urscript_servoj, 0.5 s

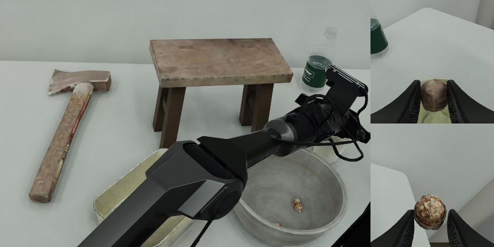R joints -1 92 -24 36 -56 -51, 370 -419 201, 85 -50 -18, -33 -76 56, 31. L joints -56 154 -137 32 15 -33, 434 -264 120, 60 -66 -44, -74 -67 0, 25. Camera -234 214 718, 72 -17 -68, -12 -98 13
servoj([-0.0261, 1.6012, -0.4230, 0.6290, -0.9753, -0.8884]) # right
rq_move(177) # right
servoj([-0.9692, 2.6939, -2.3883, 0.5645, 0.2574, -0.5768]) # left
rq_move(192) # left

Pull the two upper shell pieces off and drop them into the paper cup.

rq_move(208) # right
servoj([-0.9707, 2.6890, -2.3780, 0.6036, 0.2563, -0.6203]) # left
rq_move(149) # left
